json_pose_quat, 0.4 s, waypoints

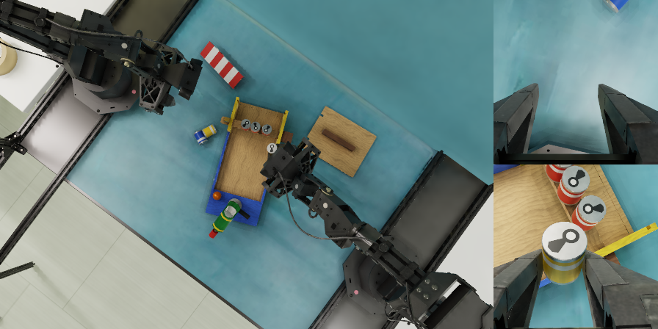R 91 -33 135, 22 67 -71, 97 -10 20, 25. L 59 250 160, 1 -30 -95, -95 -31 9, 39. Camera -27 -23 1068, 5 3 -100, 59 -81 0
{"right": {"position": [0.091, -0.033, 0.135], "rotation": [0.176, -0.663, -0.646, -0.335], "gripper": 0.025}, "left": {"position": [0.059, 0.250, 0.160], "rotation": [0.121, 0.804, -0.575, 0.095], "gripper": 0.039}}

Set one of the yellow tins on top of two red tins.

{"right": {"position": [0.123, 0.027, 0.125], "rotation": [0.367, -0.567, -0.638, -0.369], "gripper": 0.000}, "left": {"position": [0.056, 0.268, 0.166], "rotation": [0.064, 0.794, -0.599, 0.081], "gripper": 0.040}}
